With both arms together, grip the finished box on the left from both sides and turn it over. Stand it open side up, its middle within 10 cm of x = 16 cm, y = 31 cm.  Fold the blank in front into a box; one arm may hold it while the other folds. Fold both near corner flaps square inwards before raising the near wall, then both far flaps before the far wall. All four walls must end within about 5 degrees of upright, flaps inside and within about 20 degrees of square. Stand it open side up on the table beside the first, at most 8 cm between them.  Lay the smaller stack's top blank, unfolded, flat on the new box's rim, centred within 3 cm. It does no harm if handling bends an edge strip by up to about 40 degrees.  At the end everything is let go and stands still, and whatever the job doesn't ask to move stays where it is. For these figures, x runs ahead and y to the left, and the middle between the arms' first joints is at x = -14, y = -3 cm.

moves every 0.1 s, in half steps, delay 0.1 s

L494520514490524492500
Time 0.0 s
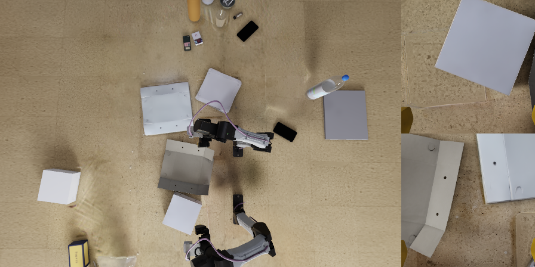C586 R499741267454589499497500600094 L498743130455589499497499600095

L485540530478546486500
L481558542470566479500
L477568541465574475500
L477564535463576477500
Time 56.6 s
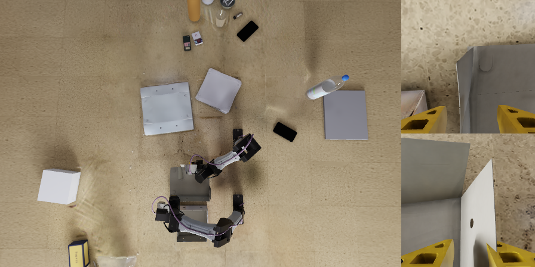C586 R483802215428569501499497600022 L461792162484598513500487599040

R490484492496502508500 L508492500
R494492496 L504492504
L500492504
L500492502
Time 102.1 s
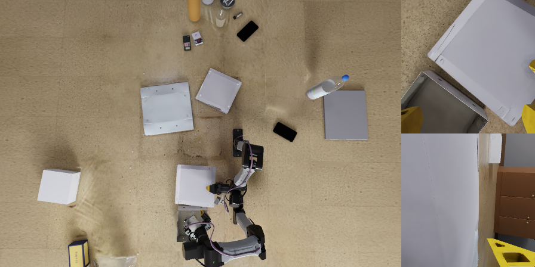C586 R512786185407536499464407502029 L495745157470587539579500561079

R551540525511496454500
R556542521509498470500
R550544517504498480500
R548540517504500486500
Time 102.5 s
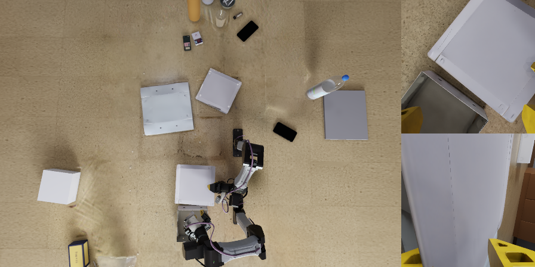C586 R518791187413550499450413500029 L495745157470587539579500561079

R550540517504500490500
R566528519508500488505
R574512522508502488505
R567468524508504486505
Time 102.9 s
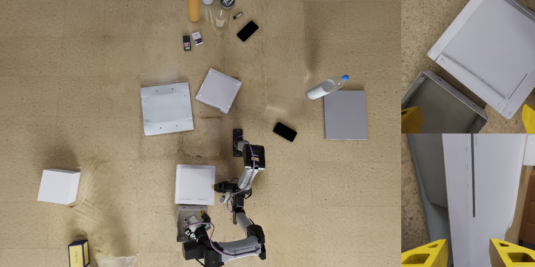C586 R527793186414552497448414500033 L495745157470587539579500561079

R555432525508504484500
R531446531510506486500
R517470538510504488500
R509498542514504490500
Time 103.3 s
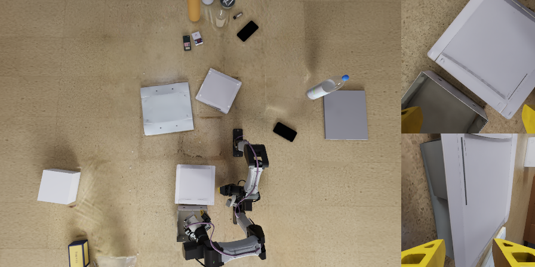C586 R532784184416554497445416503035 L495745157470587539579500561079

R507508534514502492500
R507506528510502492500
R507506524508500492500
R506504520508500494500
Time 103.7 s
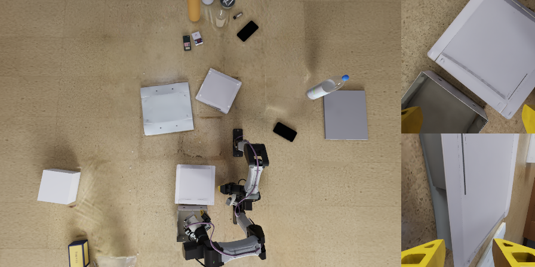C586 R533784187417556500444417500035 L495745157470587539579500561079

R504502514504500496500
R502504510
R502504506
hold
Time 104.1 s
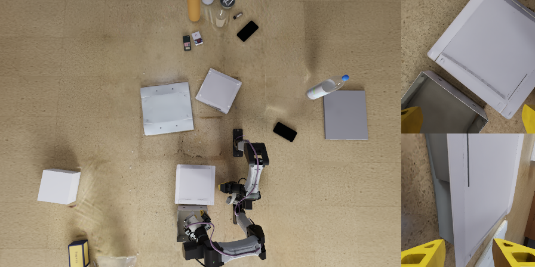C586 R533784189418558501442419499035 L495745157470587539579500561079

hold
hold
hold
hold
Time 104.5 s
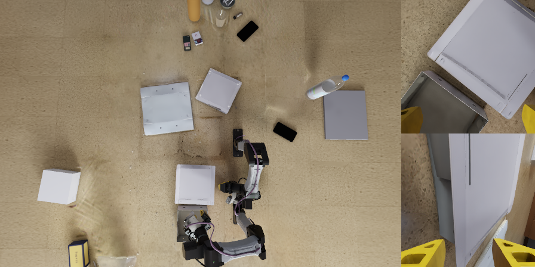C586 R533784189419558501442419499035 L495745157470587539579500561079

hold
hold
hold
hold
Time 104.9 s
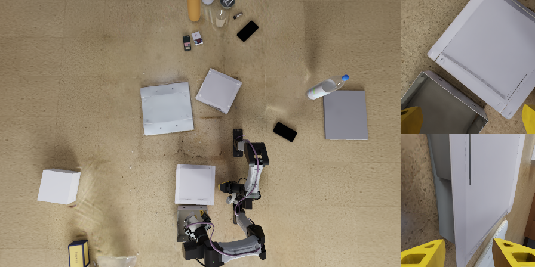C586 R534784189419558501442419498035 L495745157470587539579500561079

hold
hold
hold
hold
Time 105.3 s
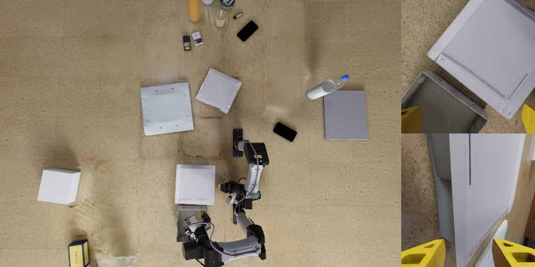C586 R534784189419558501442419498035 L495745157470587539579500561079

done
